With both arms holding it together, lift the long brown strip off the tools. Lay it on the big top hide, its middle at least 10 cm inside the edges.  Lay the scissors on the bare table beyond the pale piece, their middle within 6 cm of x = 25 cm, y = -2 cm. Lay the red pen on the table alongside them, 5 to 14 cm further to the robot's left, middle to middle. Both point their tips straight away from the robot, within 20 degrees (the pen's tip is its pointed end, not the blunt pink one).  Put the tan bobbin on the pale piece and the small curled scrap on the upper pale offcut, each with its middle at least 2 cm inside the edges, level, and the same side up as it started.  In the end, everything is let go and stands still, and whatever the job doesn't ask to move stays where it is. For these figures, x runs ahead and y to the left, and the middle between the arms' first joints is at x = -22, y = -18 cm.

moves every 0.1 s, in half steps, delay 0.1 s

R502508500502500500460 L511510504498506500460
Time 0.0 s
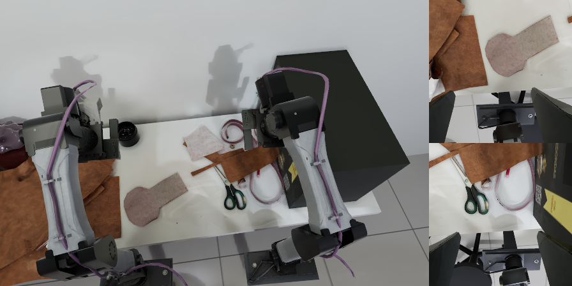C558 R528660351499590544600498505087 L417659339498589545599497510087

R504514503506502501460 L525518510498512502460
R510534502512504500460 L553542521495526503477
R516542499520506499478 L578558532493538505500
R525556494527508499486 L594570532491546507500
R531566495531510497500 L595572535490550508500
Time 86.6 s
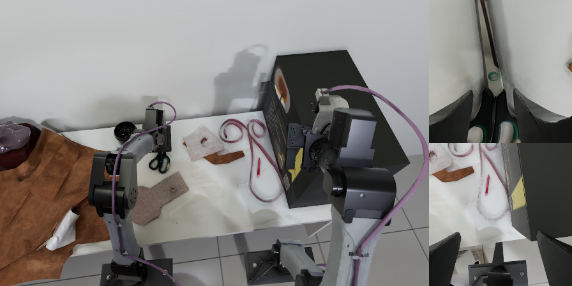C558 R548638334502567574600500498087 L440731387497585553600500507046

hold
L502496502
L500496502
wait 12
L501472506506498499500
L500448510512498500500
L502424511514500498500
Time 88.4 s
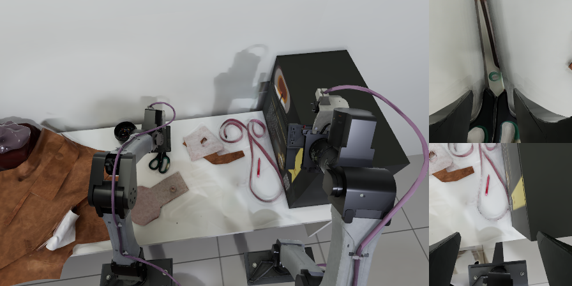C558 R548638334502567574600500498087 L440730387498584554600499506046

L503408509513500498500
L510402502506500499500
L517392505
L558406506508504499478
L593426500510508500478
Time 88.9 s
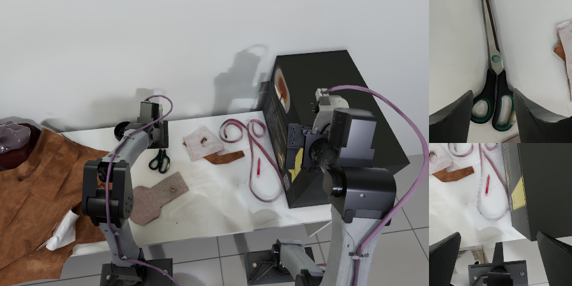C558 R548638334502567574600500498087 L441716385498584554600499506037

L634460489508512499487
L648480479508512499500
L648476477510508500500
L646472475512506500500
L646472475512504500500
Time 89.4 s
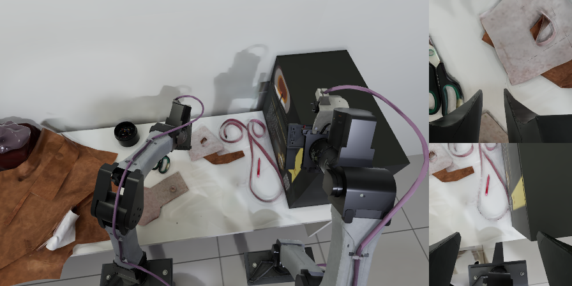C558 R548638334502567574600500498087 L470714378505583556600499492024

L647474481513502498500
L651482485513500498500
L651502484508498499500
L650518477504496501500
L650518479506496501500
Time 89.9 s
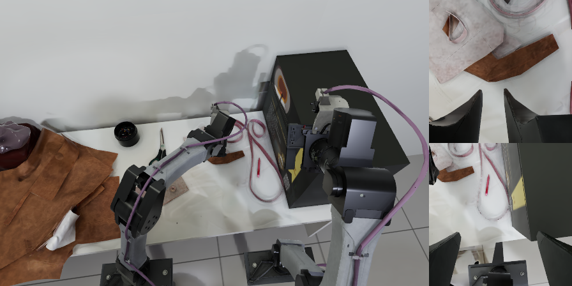C558 R548638334502567574600500498087 L502712372511580559599499484024

L651516482508496499500
L653514482508496499500
L637526483506496499500
L620538486506494499500
L576544493506492499500
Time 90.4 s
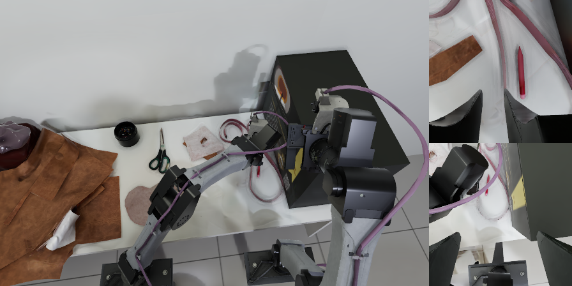C558 R548638334502567574600500498087 L531716367513579560598499480024

L545542500506492501500
L522524504506494501500
L517510507506494499500
L515502505506496499500
L514502502
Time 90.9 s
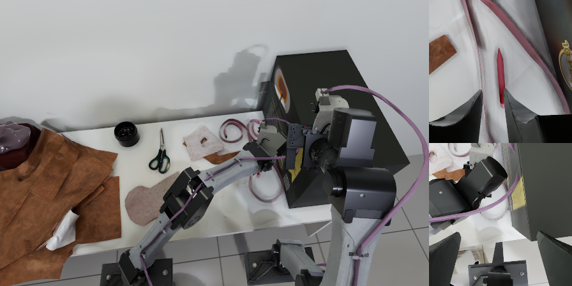C558 R548638334502567574600500498087 L535722366511578561598500482024

L514504502
L514504502
L514504500
L510504500
L504502499
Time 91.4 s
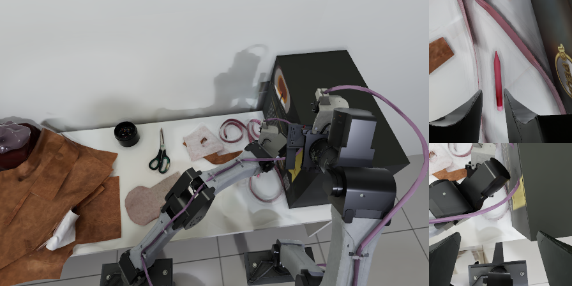C558 R548638334502567574600500498087 L537722366511577563599500483024

hold
hold
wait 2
L500510502498498500500
L499520504
L497540504498496500500
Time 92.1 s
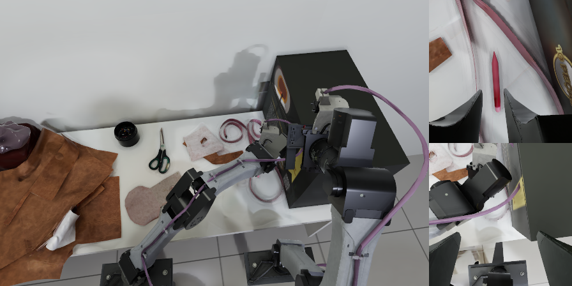C558 R548638334502567574600500498087 L537723367510577563599500484024

L495554503
L490560498
L481568493495498507500
L479562490494498509500
L479552492495498507500
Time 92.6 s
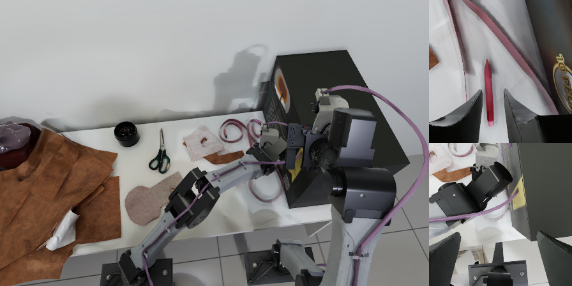C558 R548638334502567574600500498087 L539729368512576564599498485024

L483536493495498505500
L485528493495500505500
L485526493495500505500
L485526493495500507500
L485526493495500505500
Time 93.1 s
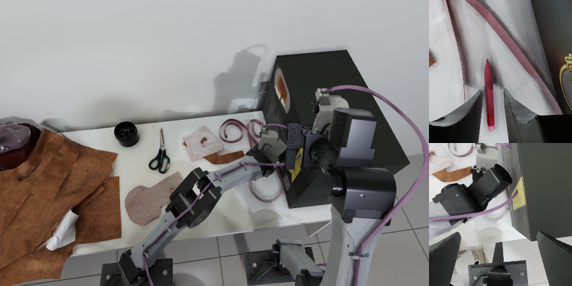C558 R548638334502567574600500498087 L539731368511576564599498485024

L485524493495500505500
L485520493495500505500
L487518494497500506476
L489516494497500504476
L487516494497500506491
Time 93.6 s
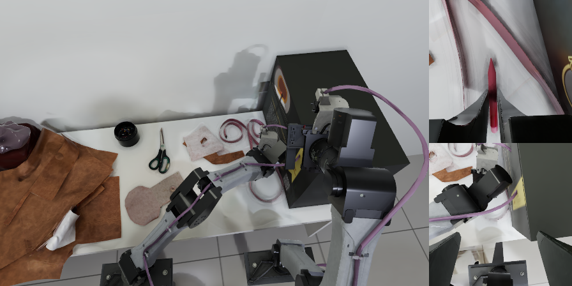C558 R548638334502567574600500498087 L539732368511576564599498485008

L489516494497500506493
L489516494497500506493
L489516494497500506493
L489516494497500506493
L489516494
L489516492
L489516492
L489516494
L489516494
L489516494
L489516492
L500476500500500498493
L511434508506500491493
L509406508506500489493
L511378508508500487493
L514352511509500485493
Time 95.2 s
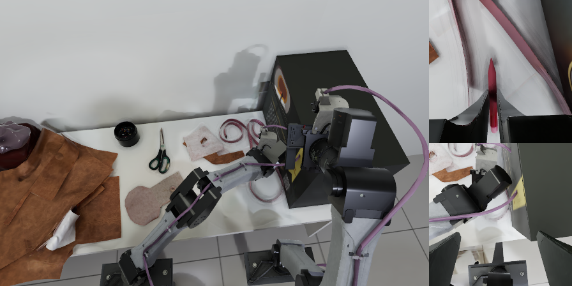C558 R548638334502567574600500498087 L536731366507578562599502485008

L520326516511502482493
L500336522511500482493
L477362525511498484493
L424418529506496489493
L379464532503494494493
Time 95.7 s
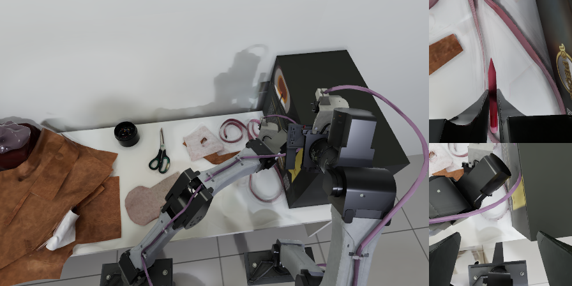C558 R548638334502567574600500498087 L532716367507578562599501487008

L347480530500494498493
L341474527502496498493
L349458527505498493493
L355450526508500491493
L355452526508500491493
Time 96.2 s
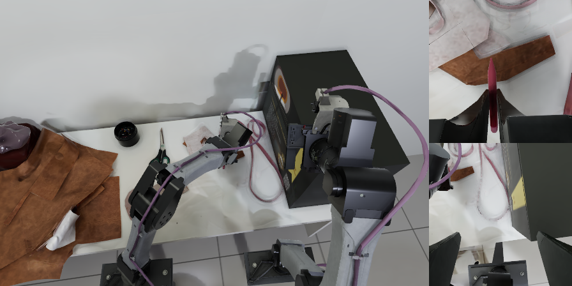C558 R548638334502567574600500498087 L497719372500579561600502497008

L355460526505500493493
L355464526505502495493
L357466528507502495493
L357464528509504495493
L357464528509504493493
